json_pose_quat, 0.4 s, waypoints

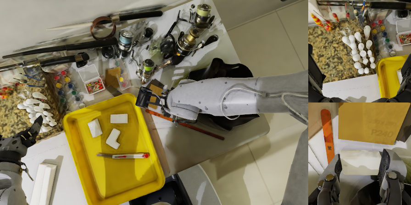R 361 -189 20, 13 16 -98, 79 -62 0, 59. L 460 242 231, 81 -14 -58, -17 -99 0, 121. Camera 298 -105 907, 9 -5 -99, -39 -92 1
{"right": {"position": [0.361, -0.189, 0.020], "rotation": [0.045, -0.894, -0.436, -0.096], "gripper": 0.059}, "left": {"position": [0.460, 0.242, 0.231], "rotation": [0.037, 0.885, -0.076, 0.458], "gripper": 0.121}}

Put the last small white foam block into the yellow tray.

{"right": {"position": [0.345, -0.154, 0.089], "rotation": [0.049, -0.891, -0.442, -0.095], "gripper": 0.052}}
